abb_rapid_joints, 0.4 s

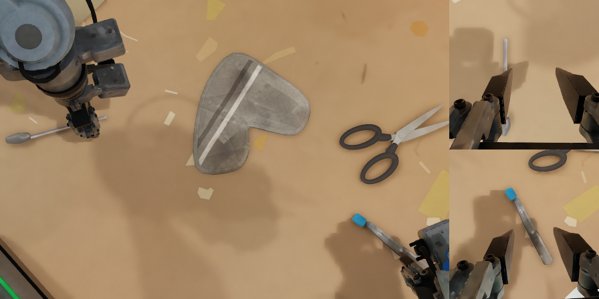R joints -49 40 -2 76 -3 -12 -52, 454 -319 120, 25 36 -90, 93 -35 12, 40. L joints 11 -44 78 -101 -110 33 -44, 263 165 80, -2 -3 -100, -43 -90 4, 42. Camera 194 -197 960, 20 20 -96, 70 -71 0
T_ROB_R: MoveAbsJ [-49.0,40.0,-1.7,75.5,-3.5,-12.3,-52.1], vmax, fine, tool0;
T_ROB_R: g_MoveTo 40.2;
T_ROB_L: MoveAbsJ [11.0,-43.7,78.1,-101.0,-110.0,33.0,-44.5], vmax, fine, tool0;
T_ROB_L: g_MoveTo 41.7;

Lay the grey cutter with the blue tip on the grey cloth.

T_ROB_R: MoveAbsJ [-42.1,42.6,-7.1,69.8,-9.6,-8.8,-56.8], vmax, fine, tool0;
T_ROB_R: g_MoveTo 39.9;
T_ROB_L: MoveAbsJ [7.8,-41.4,85.8,-102.8,-109.8,32.3,-43.1], vmax, fine, tool0;
